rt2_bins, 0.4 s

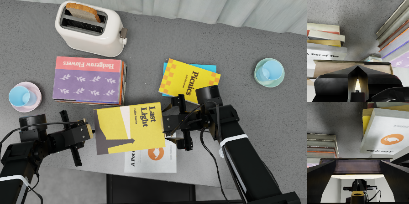R 315 -67 165, -10 69 -72, -99 -10 3, 83. L 294 174 168, 21 -66 -72, 95 30 1, 0. Camera 310 -9 961, 10 -2 -99, -1 -100 2

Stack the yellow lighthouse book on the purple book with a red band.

0 178 184 136 126 122 120 0 195 176 131 130 133 138 255
